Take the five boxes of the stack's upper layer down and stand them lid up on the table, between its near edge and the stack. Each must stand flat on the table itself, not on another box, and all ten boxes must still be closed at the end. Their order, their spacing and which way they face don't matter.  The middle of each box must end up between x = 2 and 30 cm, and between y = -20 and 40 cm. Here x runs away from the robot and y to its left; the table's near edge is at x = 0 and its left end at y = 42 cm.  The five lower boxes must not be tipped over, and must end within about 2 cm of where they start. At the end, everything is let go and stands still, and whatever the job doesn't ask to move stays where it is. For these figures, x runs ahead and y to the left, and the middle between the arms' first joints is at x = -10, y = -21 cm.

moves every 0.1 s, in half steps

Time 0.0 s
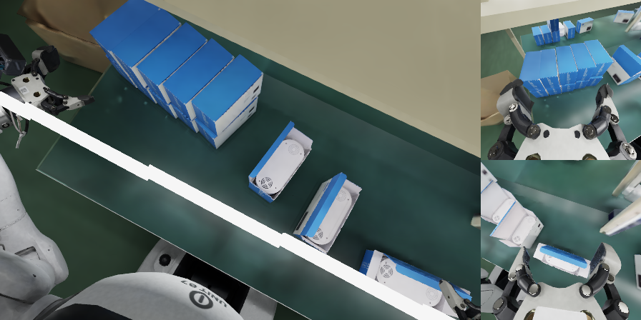C578 R614650224505558581600503491121e561652123 L417648326574527562565497424120e390668225

L493514517501498506500
L485528532502496513500
L483534545501496515500e482492518
L482536548499494516500e474488515
L481544546498496517500
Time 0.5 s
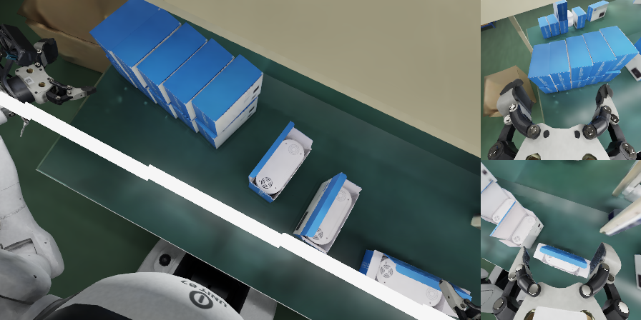C578 R614650224505558581600503491121e561652123 L412656336567536565568506427120e388667229

L482544548499496516500
L482540552500496513500e485490528
L484538551499498512500e468480521
L479546547497500513500
L478546545499502512500
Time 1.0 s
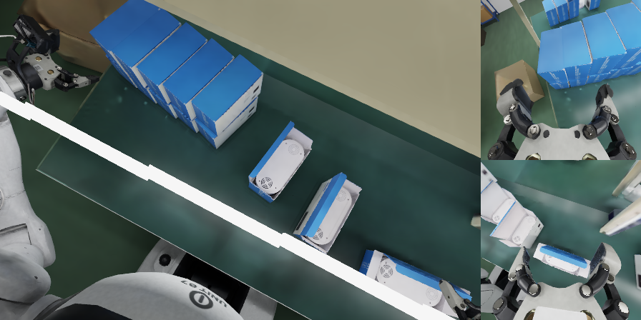C578 R614650224505558581600503491121e561652123 L406666348560543567569514429120e384664236

L482544548497500508500e464472525
L482548543494500505500
L490534525495500503500
L497522524496500502500e475478517
L499522528496502502500e466470517
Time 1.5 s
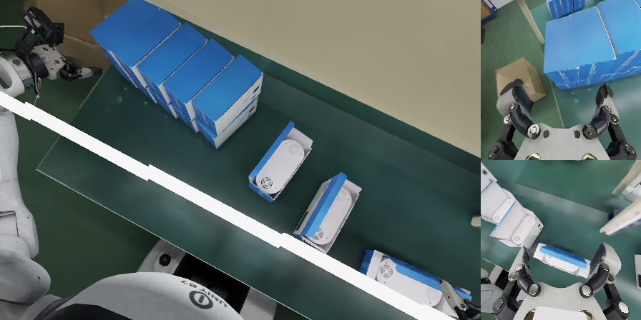C578 R614650224505558581600503491121e561652123 L404674357559547566568515428120e378659241

L494532523494502505500
L496528518
L502514517e475474513
L506512515498504501500e465466511
L502518508497504504500
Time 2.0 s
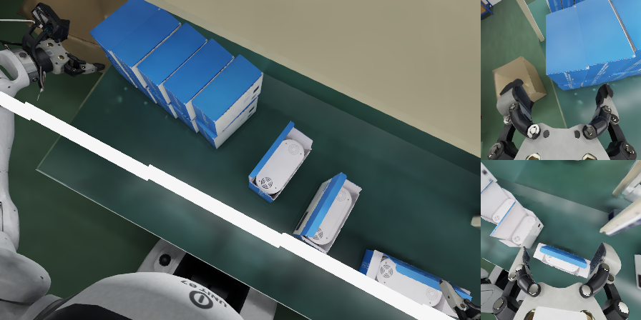C578 R614650224505558581600503491121e561652123 L403678362559549564567515427120e372653245

L501518506496502502500
L503510510e476472510
L504508512499502503500e470464511
L500516504498504505500
L500514500
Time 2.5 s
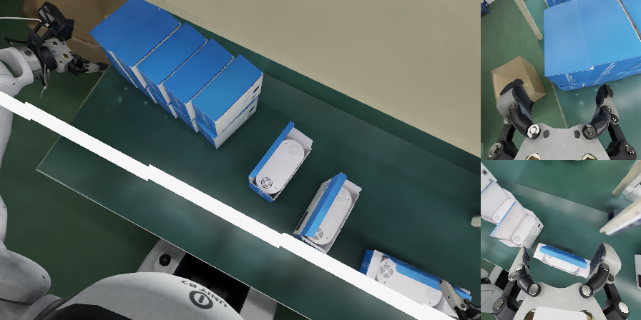C578 R614650224505558581600503491121e561652123 L404681364559550563565515426120e369649247

L500504500e492490502
Le492490502
hold
hold
hold
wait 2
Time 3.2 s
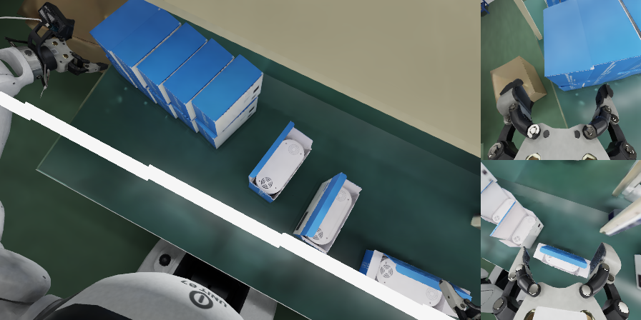C578 R614650224505558581600503491121e561652123 L404681364560551562565515426120e368648248

hold
hold
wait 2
L516508514
L534516527
L535512529e504486529
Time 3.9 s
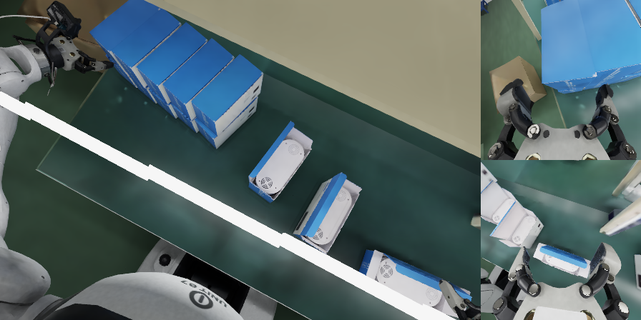C578 R614650224505558581600503491121e561652123 L408683367560551562565515426120e369648250

L525506523e495480525
L502504517
L493502513
L481500516
L474498520e489470522
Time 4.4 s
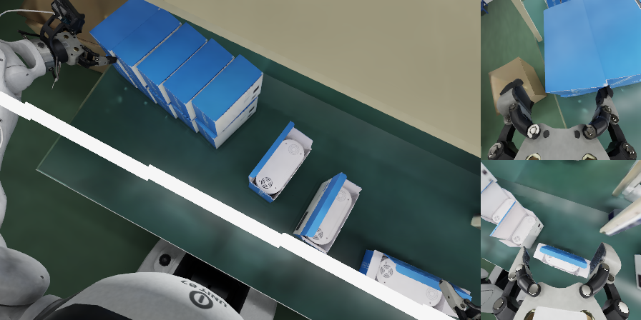C578 R614650224505558581600503491121e561652123 L408684371560550562565515425120e369644255

L473496523e488464524
L475500522
L500502518
L518500518
L534498505499502498487e500492509
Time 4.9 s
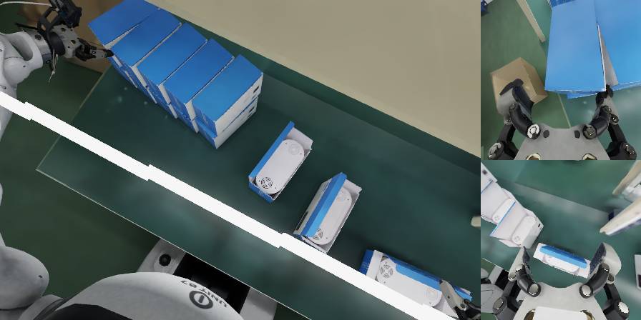C578 R614650224505558581600503491121e561652123 L407684376560550562565514426118e369640259

L542500494499504498487e492488502
L527500491501504502460
L511502495501502502460
L502500499500500500460
L502500499500500500460
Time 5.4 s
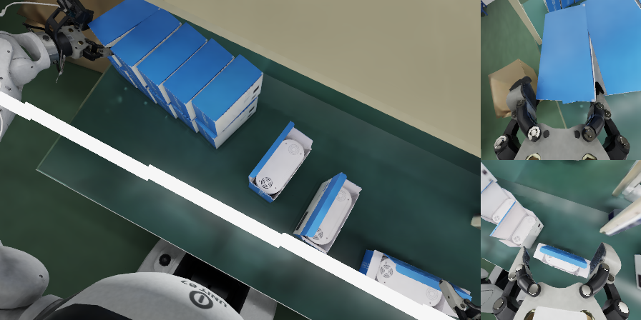C578 R614650224505558581600503491121e561652123 L411684375561550562564515425099e368639260

L502500499500502500460
L495500496
L490500494
L478500489500504500490
L472500485500506500490
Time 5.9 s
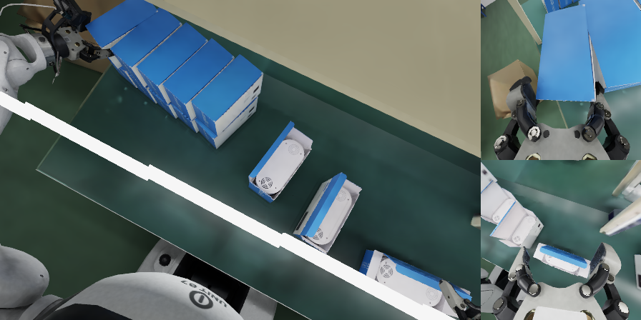C578 R614650224505558581600503491121e561652123 L409684373562550560562515423099e367638259

L468500485498506501490e479468499
L466500486498506501490e479464502
L478502491499504503514
L490502498501500502512
L498500501500500500510
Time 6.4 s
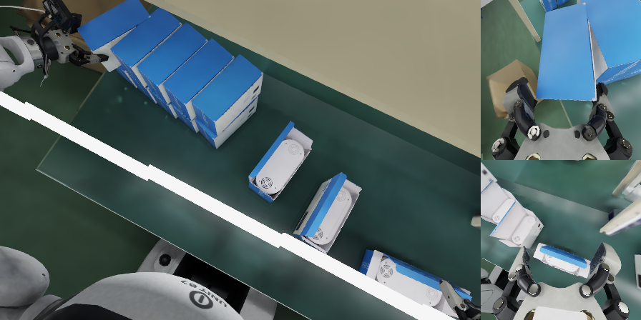C578 R614650224505558581600503491121e561652123 L404684371564551558560514421108e364633259

hold
hold
hold
hold
L505488506
L512478510
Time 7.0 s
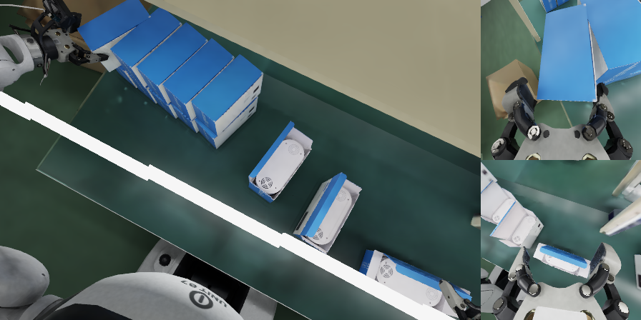C578 R614650224505558581600503491121e561652123 L404683371564551558560514421109e364633260

L525466523
L536460531
L547470539e521494532
L548488536e525498532
L540500529
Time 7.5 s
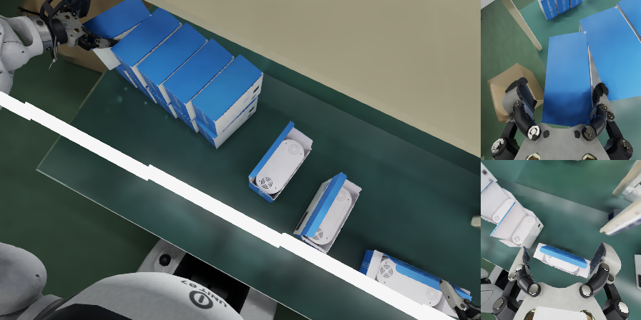C578 R614650224505558581600503491121e561652123 L413677379564551557560514421109e368632266

L526496520
L520496512
L517500507
L513502504500500500460
L505502502500500500460e496492502
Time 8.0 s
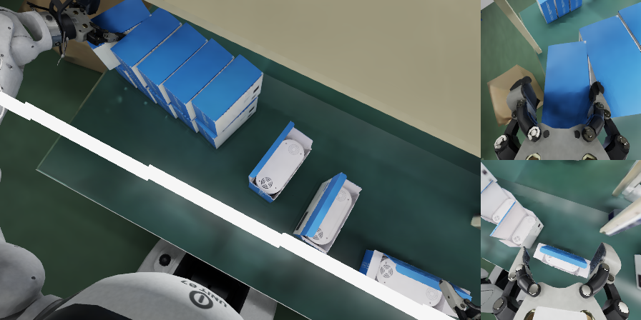C578 R614650224505558581600503491121e561652123 L417677381564551558560514421095e371633268

L501500502502500499460e496492500
L500502500501500502460
L498500501500498500460
L500500500500500500460
L499498498
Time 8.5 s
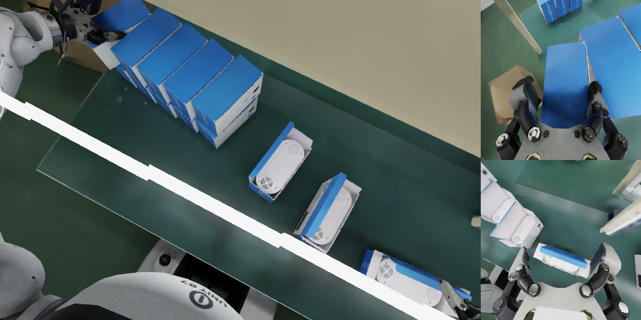C578 R614650224505558581600503491121e561652123 L417677381564550558560515421092e371632268

L497494499
L494476496
L492456493
L496462497
L501476502
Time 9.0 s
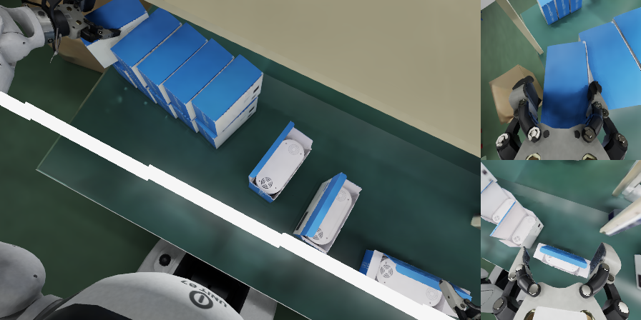C578 R614650224505558581600503491121e561652123 L416673380564552557559514421092e368630267

L503492501e496490500
L504490503
L502490504
L504488503
L504490503
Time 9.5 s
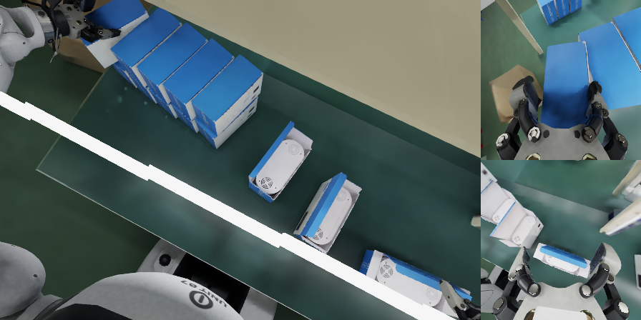C578 R614650224505558581600503491121e561652123 L416672380564551557559514421092e368629267

L501494502
hold
hold
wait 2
L484496486500494500490
L467492472500490500490
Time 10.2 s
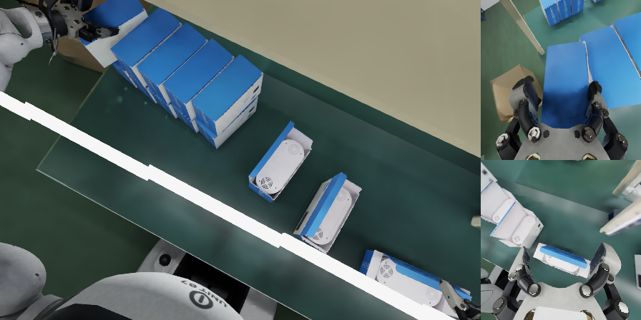C578 R614650224505558581600503491121e561652123 L414671379563550560562514423092e365626265

L457496455499488503490
L453502448499488503490
L453508448498490505490
L473516460496496506490
L474516457496494505490
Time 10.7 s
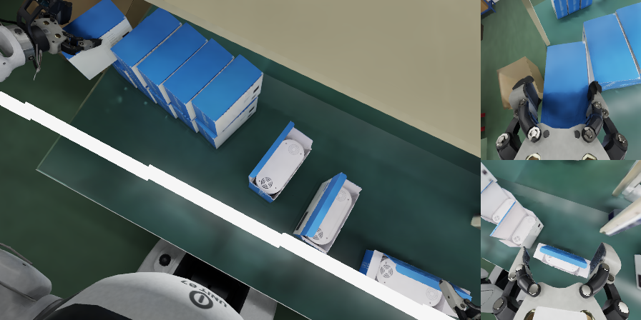C578 R614650224505558581600503491121e561652123 L404670369556551566569515429092e355612255

L463510449497490499490
L451506444499488498490
L456506441501490497490
L460502444502490499490
L462512443500490500490
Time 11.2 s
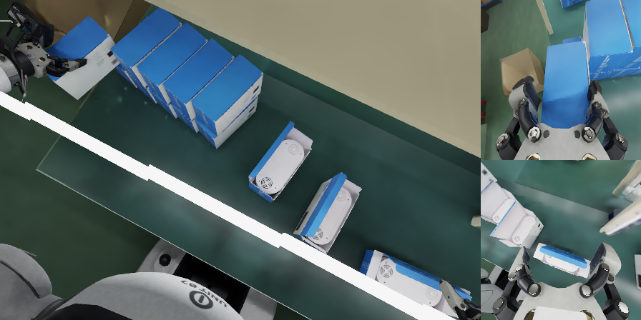C578 R614650224505558581600503491121e561652123 L394672356550551570575515436092e351624237

L466518443500492500490
L475534448
L484546452500496500490
L495558460
L500566464
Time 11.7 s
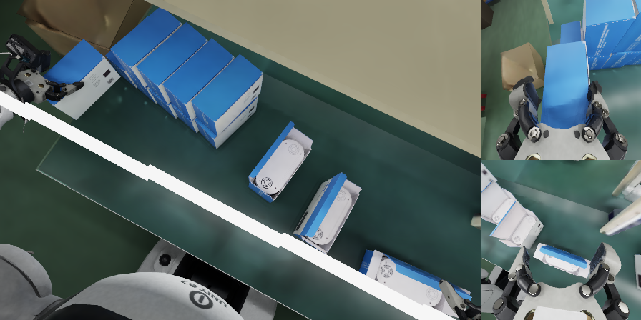C578 R614650224505558581600503491121e561652123 L390682345547550573578516439092e352630225

L502568470
L502568474
L504568478
L503568480
L500556487
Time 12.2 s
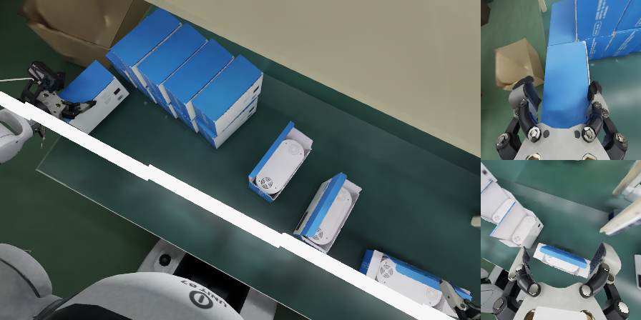C578 R614650224505558581600503491121e561652123 L390698340547551572578515439092e354634223

L501544493
L499530498
L499522498
L499512498500500500519
L499506498500500500519
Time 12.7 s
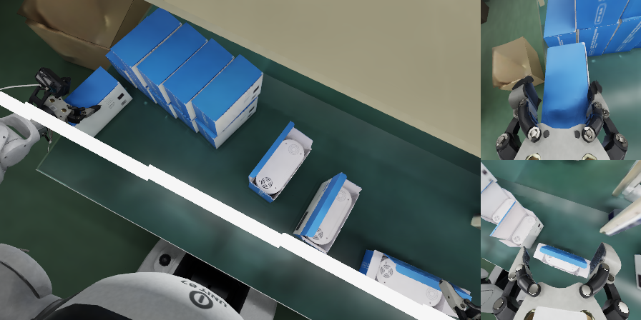C578 R614650224505558581600503491121e561652123 L391703340547550572578515439099e355636224

L499504498498500501516
L497508495
L497506495
L498506496
L498506496
L504480498500502500500
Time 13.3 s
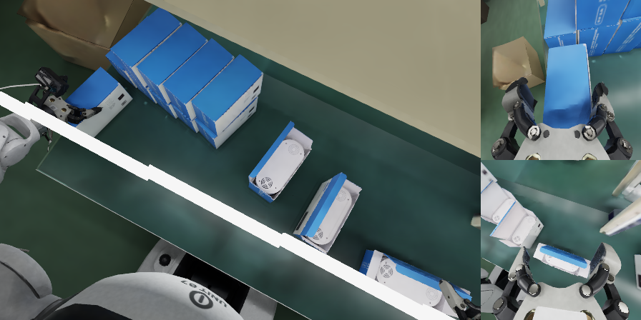C578 R614650224505558581600503491121e561652123 L391703340547551572578515439108e355636224

L509456500
L532446510500508500511
L551454516500514500511
L559462519502516499507
L562466520502514499500e504504529
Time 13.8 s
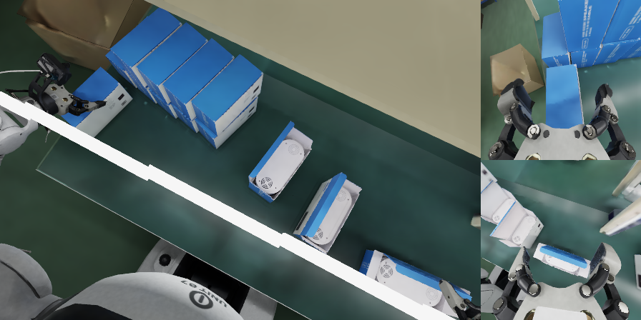C578 R614650224505558581600503491121e561652123 L399692342553551568572515433118e354633227

L565474516500516500500
L566472520500516500500
L563472522500514500500
L561474518502514499500
L539484511500510500500
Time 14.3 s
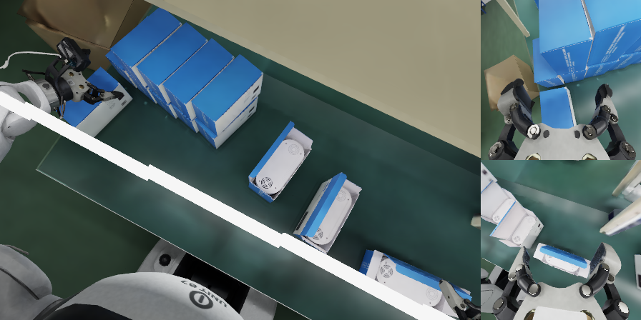C578 R614650224505558581600503491121e561652123 L414686347561551561564515425118e354632236

L538480512500510500500
L547472516500510500500
L541462519500508500500
L529458517
L516472510
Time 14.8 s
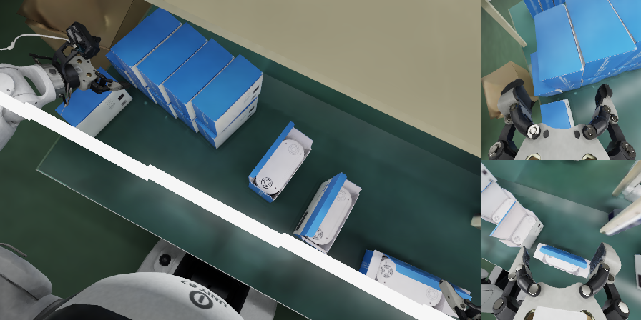C578 R614650224505558581600503491121e561652123 L422679350564551558560514421118e355630243

L507488505
hold
Le503508496
Le503508496
hold
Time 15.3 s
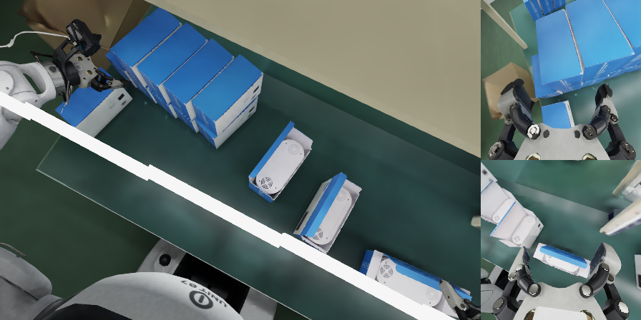C578 R614650224505558581600503491121e561652123 L422678351564551558560515421118e356631244

hold
hold
L516510519
L533520537500504500500
L532514535
L521506527
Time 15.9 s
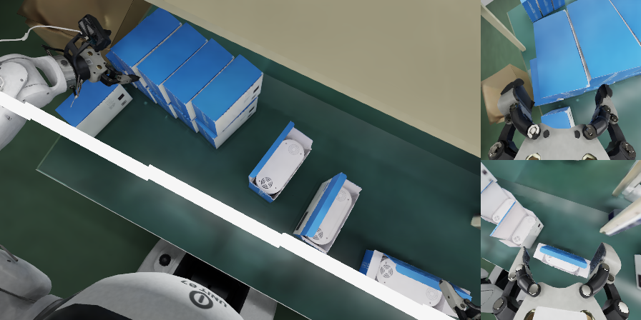C578 R614650224505558581600503491121e561652123 L427681356565551557558514420118e358631250

L505500518
L493500513
L480500515
L474502520
L473500523
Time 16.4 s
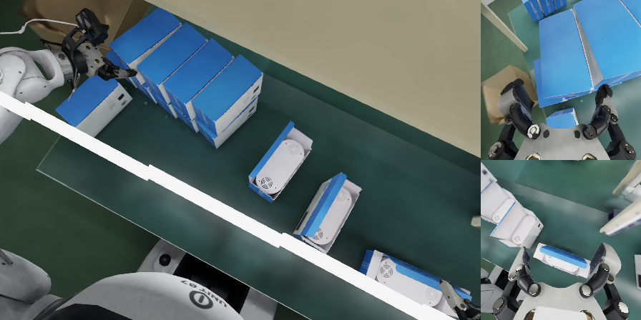C578 R614650224505558581600503491121e561652123 L424681360565551556558514420119e360632253

L476500524
L490498521
L505494518
L523484513500498500500
L534476509500496500500
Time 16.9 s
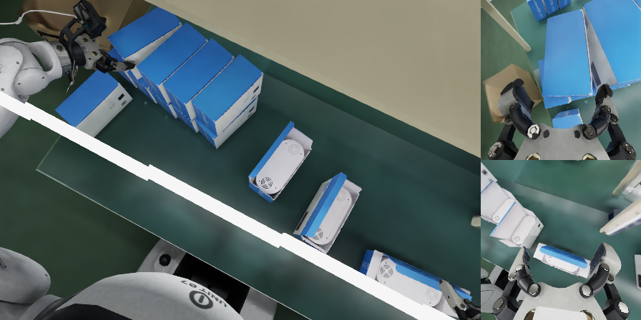C578 R614650224505558581600503491121e561652123 L424679365564551557559515421119e362633256

L548478511502500499492
L554488513502504499492
L551496516501510497487
L544498520499512498491
L527498513500508500494
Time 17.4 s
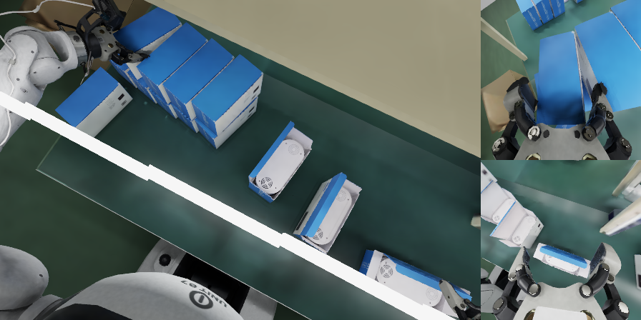C578 R614650224505558581600503491121e561652123 L435678368567551554555514418105e367636261

L520496512
L519500511500504500500
L514500506499504498460
L506498504500502500460
L503500501500500500460
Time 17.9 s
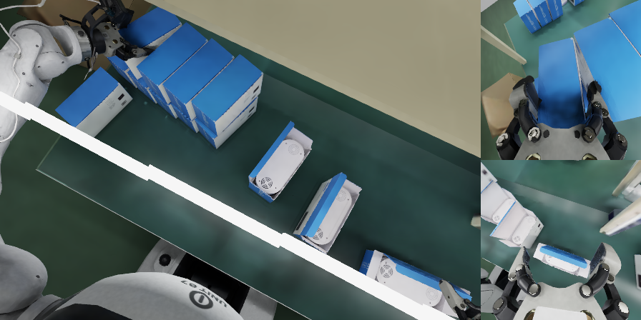C578 R614650224505558581600503491121e561652123 L437677370569551552553515416091e370637264

L502500499500500500460
L502500499500500500460
L502500499500500500460
L502498499
L502494499
L495476496
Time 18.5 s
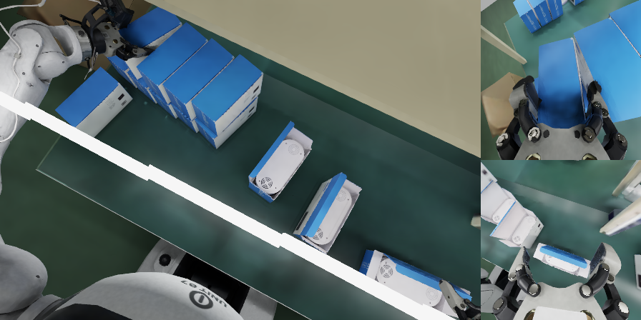C578 R614650224505558581600503491121e561652123 L437677369568551552553514416091e370637264

L492458493
L494462496
L498478501
L501492502
L501492502
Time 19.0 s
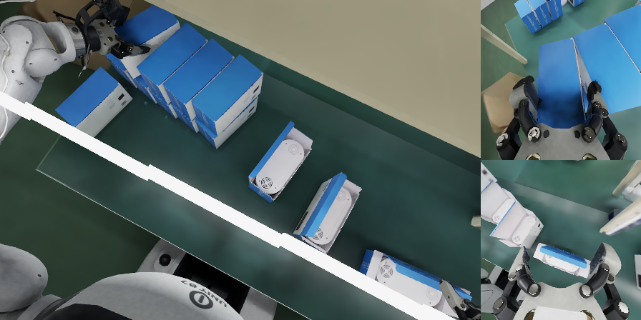C578 R614650224505558581600503491121e561652123 L436673368568552552553514416091e368635263

L501492502
L501492502
L501494502
L501496502
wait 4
Le513526495
Le529552492
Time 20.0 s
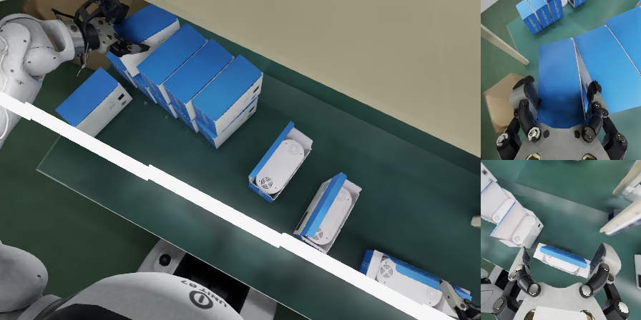C578 R614650224505558581600503491121e561652123 L436672369568551552552515416091e369637263

Le540562491
Le547562491
Le556564491
L496500500e566566493
L496502500e574564496
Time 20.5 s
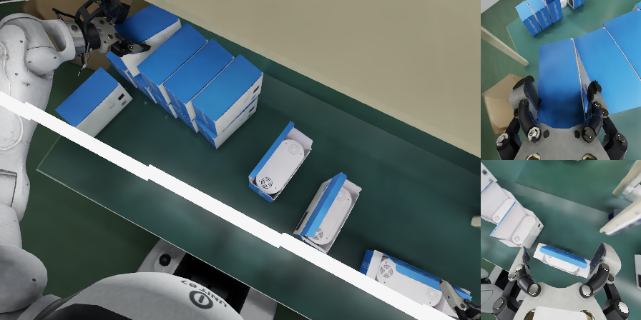C578 R614650224505558581600503491121e561652123 L437671369569551552552515416091e379649262

L494504501e563550497
L493506499
L492510497
L492512497
L497508499
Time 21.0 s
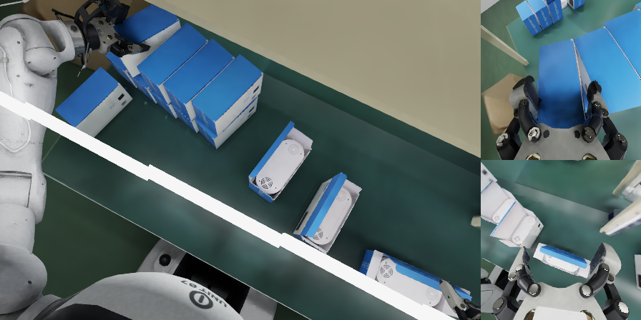C578 R614650224505558581600503491121e561652123 L437672369569551552553514416091e384654261

hold
hold
hold
hold
hold
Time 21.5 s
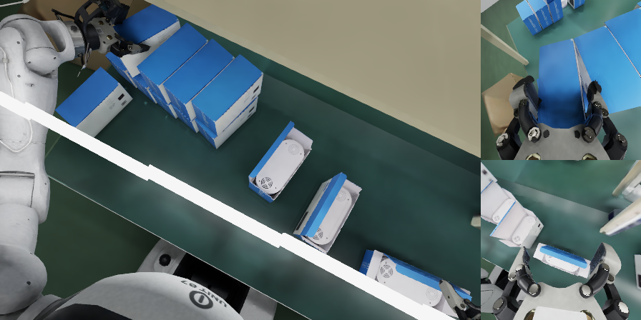C578 R614650224505558581600503491121e561652123 L436672369569551552553514416091e385654260

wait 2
L483496484500498500490
L467490470500494500490
L452492459501490502490e439490446
L449494454501488502490e428482438
L447502449499490503490
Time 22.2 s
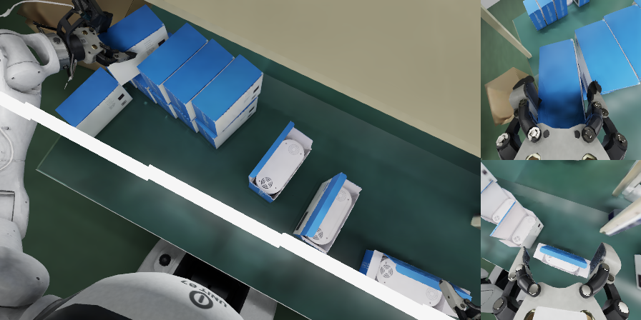C578 R614650224505558581600503491121e561652123 L427670361565550557559514420091e376653251

L448504448501490502490
L448502450501490502490
L449504450498490501490e459484433
L451504449500490500490e458480432
L452506446499492503490
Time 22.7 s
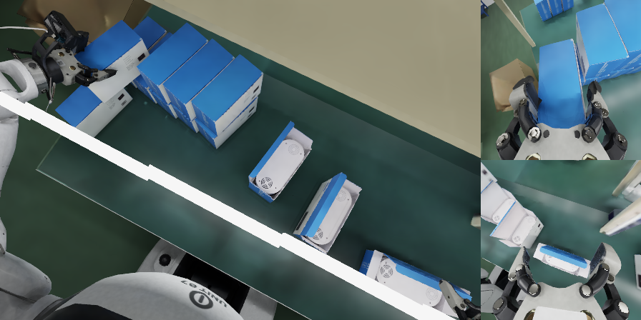C578 R614650224505558581600503491121e561652123 L415670349560550562565515426091e368652234

L455508442498490501490
L457504443500490500490
L468506438500494500490e488488425
L479508432e486482424
L498516431499498503490
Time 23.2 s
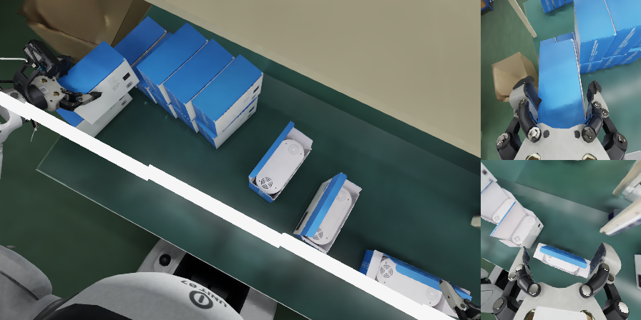C578 R614650224505558581600503491121e561652123 L407672334556551566569515430091e366651217

L515520434
L527530443
L525542453e510494450
L524558463e503490462
L518566468497504499490
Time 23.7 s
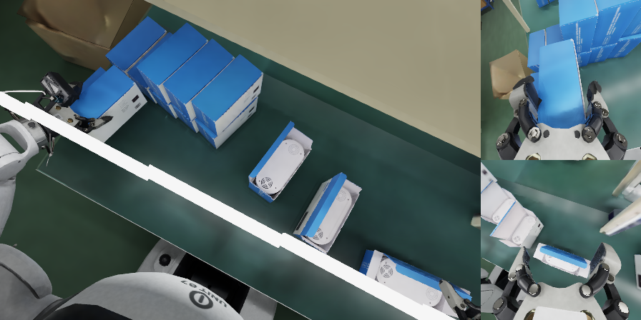C578 R614650224505558581600503491121e561652123 L412681323555550566569516430091e369651204

L512572476497504499490
L508574480497504499490
L508570485e495494496
L507566487498504496490e489490501
L503558487
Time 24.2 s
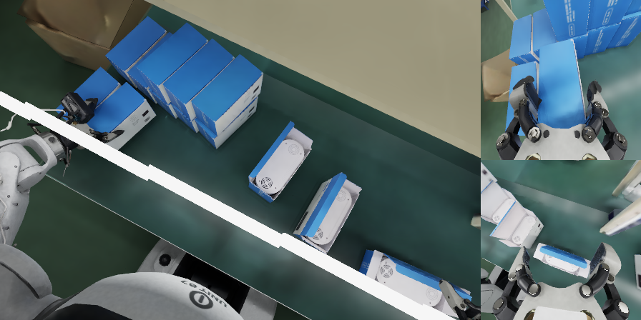C578 R614650224505558581600503491121e561652123 L413698319558550565567515428091e370651203

L503548492
L504530498
L504522498e489492505
L502512499500500500520e488490504
L503506496498500501520
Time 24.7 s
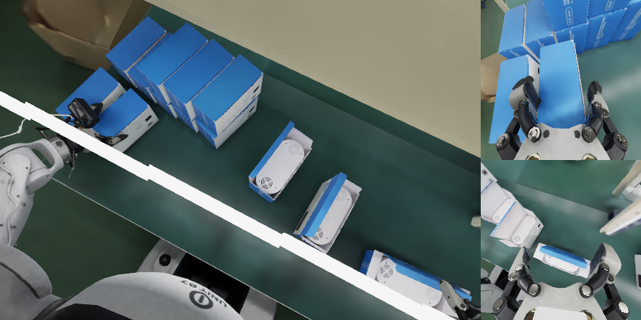C578 R614650224505558581600503491121e561652123 L413703319558550564567515428099e369651204

L503504496498500501517
L502504495
L500506496
L500506496
L501504497
L504480500
L506456504
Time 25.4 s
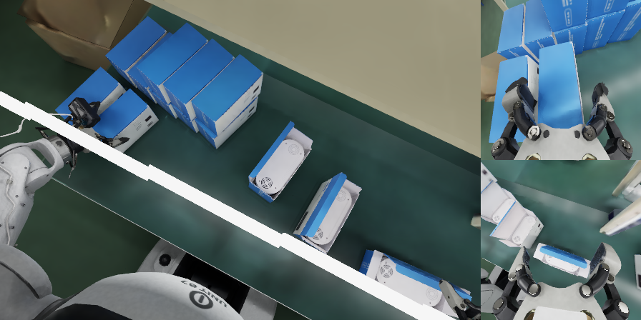C578 R614650224505558581600503491121e561652123 L414701319558551564568514428109e369651204

L523446518501504502511
L538452530499506503511
L549458538499506503507
L551464537499506503500e488502556
L551470537499508503500e489502557
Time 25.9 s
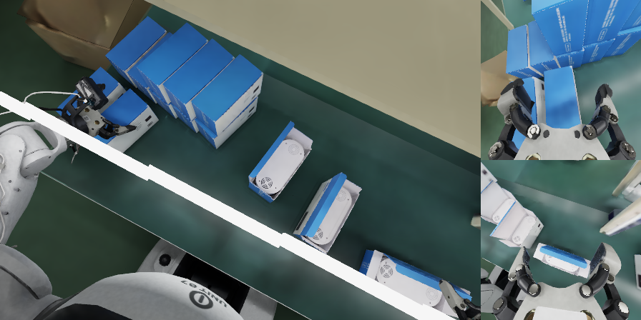C578 R614650224505558581600503491121e561652123 L423691326559554560564514424119e367651213

L551472537499508503500
L549472538499506503500
L545472535499506503500
L528480524
L528478524
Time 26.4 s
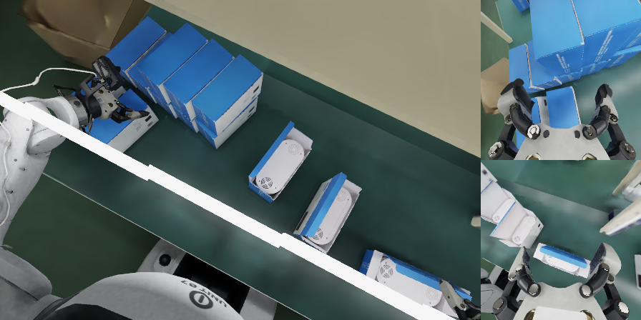C578 R614650224505558581600503491121e561652123 L433685333561556557560514421119e366652226

L535472529496502502500
L535460529
L524456526
L511476512
L505488504
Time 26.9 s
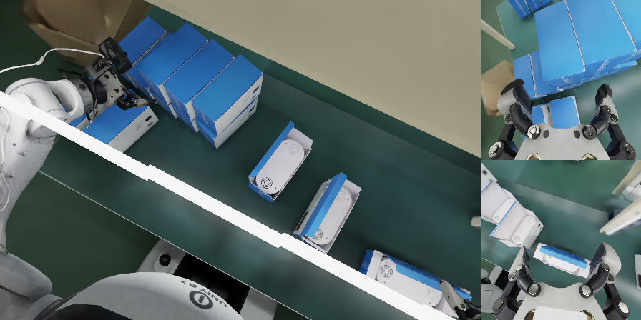C578 R614650224505558581600503491121e561652123 L439678338561557555559514421119e367651235

hold
hold
L518510518
L534520536500502500500
L532516535
L521506527
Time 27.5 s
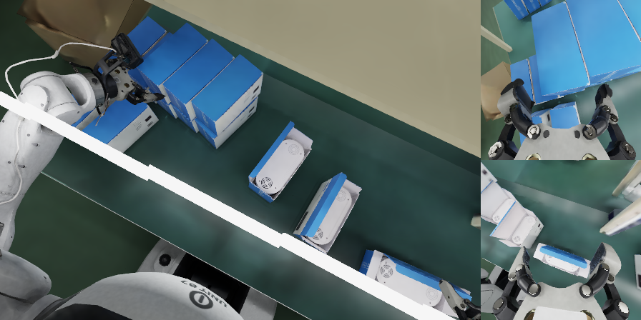C578 R614650224505558581600503491121e561652123 L444681343561557555558514420119e369652241

L503500519
L491500514
L480500517
L473498523
L468498525
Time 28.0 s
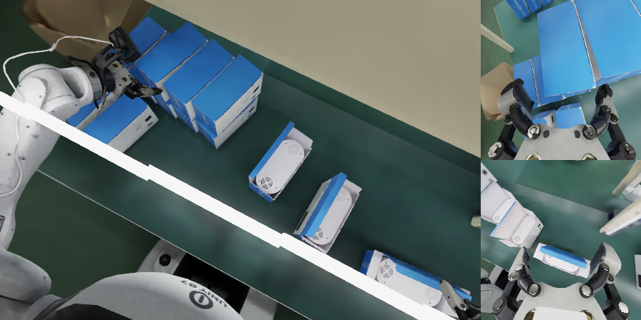C578 R614650224505558581600503491121e561652123 L441681347562557554558514420119e370652243

L473498523
L489496522
L504492521
L524486517
L535480516500496500500
